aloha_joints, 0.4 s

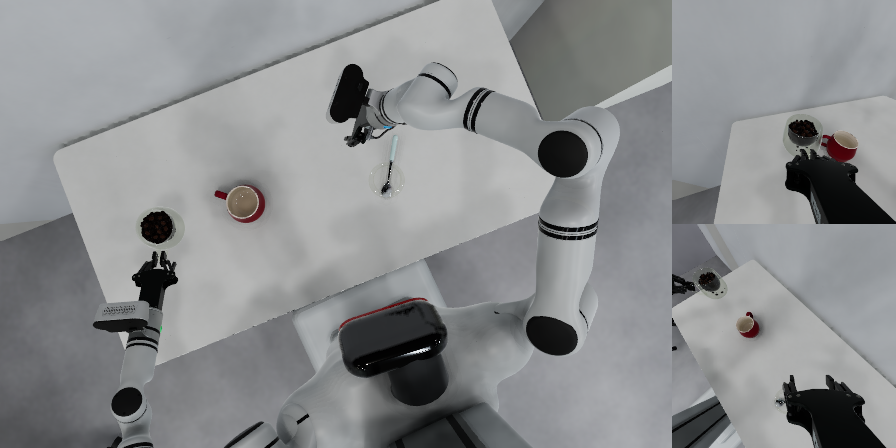R joints 99 59 -7 75 140 -44 -197, 435 -132 268, 21 21 -95, 72 -69 0, 61. L joints 14 -65 115 93 -138 -15 82, 366 367 183, 74 -27 -62, -36 -93 -2, 11. Camera 229 9 1301, 4 -2 -100, -42 -91 0
[0.243, -1.142, 2.015, 1.619, -2.405, -0.264, 1.431, 0.17, 1.721, 1.022, -0.129, 1.313, 2.450, -0.760, -3.430, 0.99]

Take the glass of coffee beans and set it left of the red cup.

[0.238, -1.380, 1.924, 1.328, -2.390, -0.434, 1.619, 0.00, 1.721, 1.022, -0.129, 1.313, 2.450, -0.760, -3.430, 1.00]
